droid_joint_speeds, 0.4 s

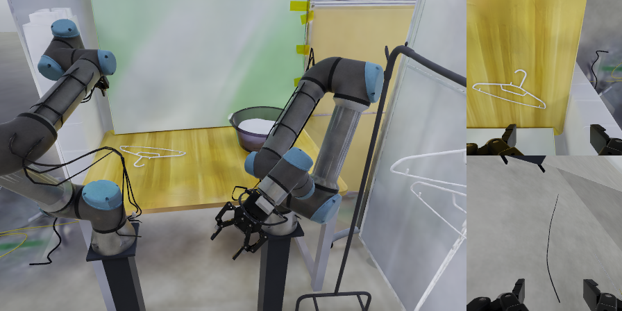R joints -139 -116 152 -176 -103 148, -312 -57 236, -32 72 -62, 50 68 54, 70. L joints 73 -126 112 -103 -81 -16, 377 371 427, 48 2 -88, -2 100 1, 88. Camera -915 14 871, 85 -14 -51, -16 -99 0

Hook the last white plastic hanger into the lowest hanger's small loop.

[-0.99, -0.18, -0.05, 0.57, 0.36, -0.37, 0.20, 0.00, 0.00, 0.00, 0.00, 0.00, 0.00, 0.00]
